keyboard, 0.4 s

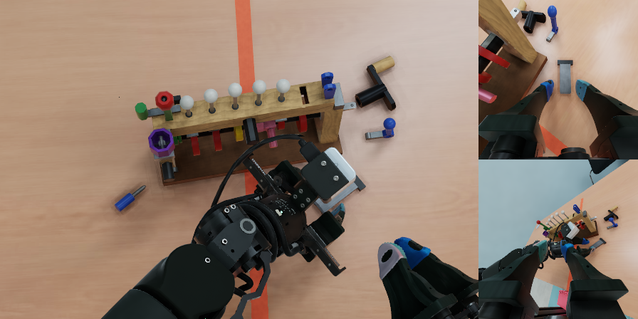R 145 700 128, -51 15 85, 69 67 29, 20. L 103 893 230, 56 70 43, 61 0 -79, 35. Camera 918, 0 95 30, 100 0 0

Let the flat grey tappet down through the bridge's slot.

L> d5 f8 w2
